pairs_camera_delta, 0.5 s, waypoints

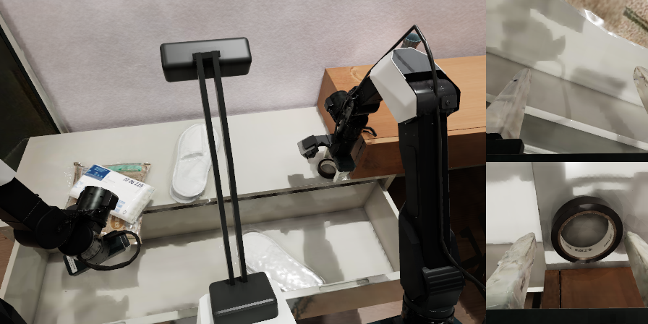R 249 14 880, -7 60 80, -16 -79 59, 79. L -306 214 694, -13 44 89, 85 -41 33, 90. Camera 987, 0 -64 -77

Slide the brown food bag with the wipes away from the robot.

R: position x=-50 y=+41 z=-96 rotation rx=-1.4 ry=+14.3 rz=+13.6 grip=+18 | L: position x=-6 y=-2 z=+30 rotation rx=-0.7 ry=+0.0 rz=+0.4
